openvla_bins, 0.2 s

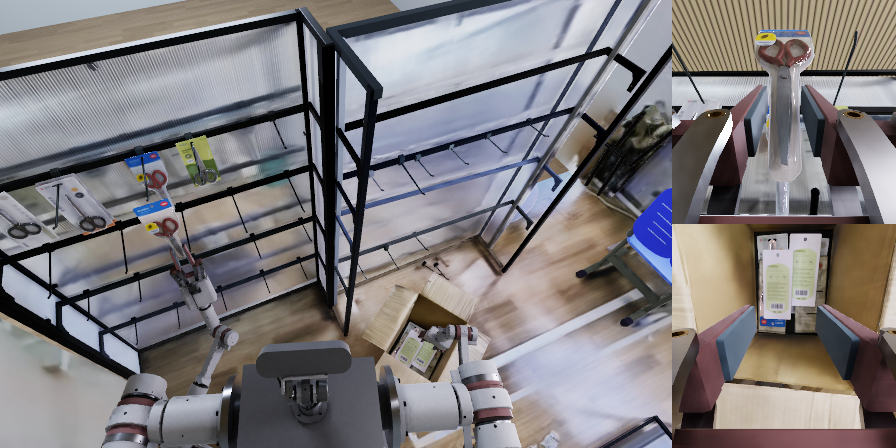R 378 488 1530, 0 41 91, 83 51 -23, 47. L -439 77 1048, -17 -84 -51, 92 -32 23, 26. Camera 1995, 1 -57 -82

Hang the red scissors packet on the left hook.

128 128 128 128 128 128 156 128 121 118 128 128 129 0
